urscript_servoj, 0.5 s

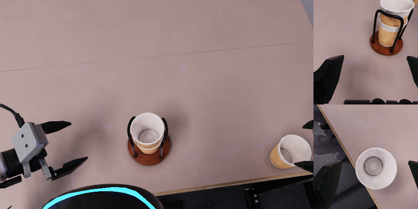R joints -38 -111 75 31 72 -29 77, 174 -358 132, 27 47 -84, 85 -52 -2, 81. L joints -15 50 16 -31 -27 50 -67, 247 105 128, 34 -84 -43, -92 -38 2, 81. Camera 70 -41 678, 39 -6 -92, -14 -99 0
servoj([-0.6676, -1.9302, 1.3027, 0.5482, 1.2587, -0.5090, 1.3363]) # right
rq_move(1) # right
servoj([-0.2671, 0.8717, 0.2863, -0.5436, -0.4674, 0.8685, -1.1771]) # left
rq_move(1) # left

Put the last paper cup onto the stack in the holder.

servoj([-0.6072, -1.7141, 1.3617, 0.6935, 1.2219, -0.6064, 1.2157]) # right
rq_move(18) # right
rq_move(0) # left
